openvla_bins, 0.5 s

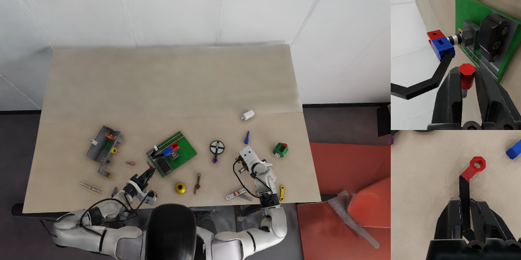R 204 133 1090, -25 -12 96, 81 -57 14, 10. L -164 158 1011, 56 -50 66, -35 57 74, 14. Camera 1092, 1 -38 -92

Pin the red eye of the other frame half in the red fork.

117 128 121 171 137 70 0 128 128 128 128 128 128 0
